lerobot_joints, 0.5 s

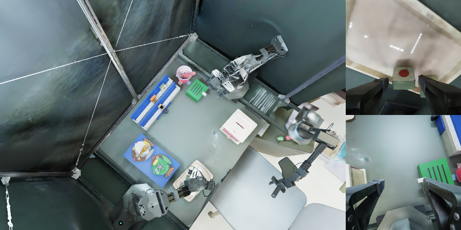R joints -25 -56 49 9 66 -10, 49 -283 219, 8 51 -86, 97 -25 -6, 61. L joints -33 13 26 9 62 29, -136 187 35, 23 9 -97, -38 92 -1, 52. Camera -40 195 1511, 14 -17 -97, -78 -62 -1
{"right_j1.pos": -25.1, "right_j2.pos": -56.5, "right_j3.pos": 49.0, "right_j4.pos": 8.8, "right_j5.pos": 66.3, "right_j6.pos": -9.8, "right_grip.pos": 100, "left_j1.pos": -32.5, "left_j2.pos": 13.2, "left_j3.pos": 26.2, "left_j4.pos": 9.1, "left_j5.pos": 62.0, "left_j6.pos": 29.0, "left_grip.pos": 85}

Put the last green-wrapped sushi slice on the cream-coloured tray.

{"right_j1.pos": -35.5, "right_j2.pos": -44.1, "right_j3.pos": 44.4, "right_j4.pos": 7.8, "right_j5.pos": 61.3, "right_j6.pos": -5.5, "right_grip.pos": 100, "left_j1.pos": -31.5, "left_j2.pos": 2.1, "left_j3.pos": 25.5, "left_j4.pos": 7.2, "left_j5.pos": 71.7, "left_j6.pos": 30.9, "left_grip.pos": 86}
